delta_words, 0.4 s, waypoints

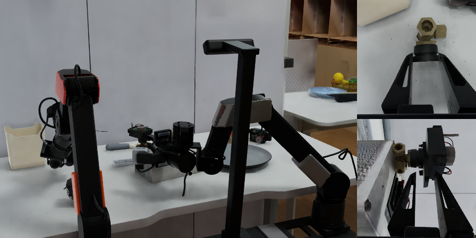R -85 412 1261, -54 -3 84, 1 -100 -3, 22. L -378 491 1277, -38 70 60, 92 31 23, 31. Camera 528, 0 26 96, 100 0 0

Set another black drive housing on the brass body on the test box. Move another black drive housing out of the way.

R right 13 down 1 near 20 tipaway 0 open 1 L left 4 up 10 away 15 tipnear 14 cw 6 tipleft 8 close 14
